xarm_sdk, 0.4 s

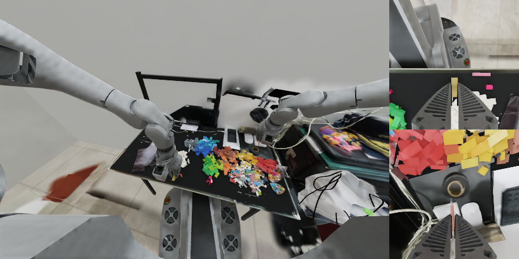R 386 -398 63, 36 -19 -91, 48 88 0, 6. L 161 139 32, 0 0 -100, 23 97 0, 13. Base. Camera -107 25 597, 75 1 -67, 0 -100 -1
right.set_servo_cartesian([386.4, -398.3, 62.6, 179.7, 23.9, 151.5])
right.set_gripper_position(45)
left.set_servo_cartesian([160.8, 139.4, 31.9, -180.0, 0.1, 167.0])
left.set_gripper_position(93)
base.move(0.0, 0.0, 0.0)

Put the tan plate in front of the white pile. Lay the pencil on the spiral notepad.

right.set_servo_cartesian([387.7, -413.3, 44.7, 180.0, 23.3, 151.5])
right.set_gripper_position(19)
left.set_servo_cartesian([160.1, 139.5, 22.9, -179.9, 0.0, 166.9])
left.set_gripper_position(63)
base.move(0.0, 0.1, 0.0)
